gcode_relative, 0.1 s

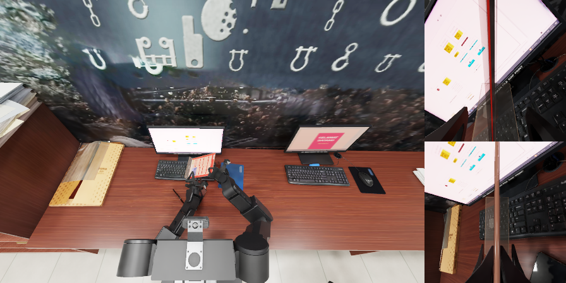R 466 -53 240, 69 54 -47, -2 -64 -77, 4. L 472 39 159, 100 -5 1, -2 -64 -77, 58. Camera -57 -45 1173, 62 -2 -78, -1 -100 2

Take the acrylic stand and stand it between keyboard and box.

T1 G91 G1 X0.0 Y0.0 Z0.0 A0.0 B0.0 C0.0 S0.0
T2 G91 G1 X0.0 Y0.0 Z0.0 A0.0 B0.0 C0.0 S56.4
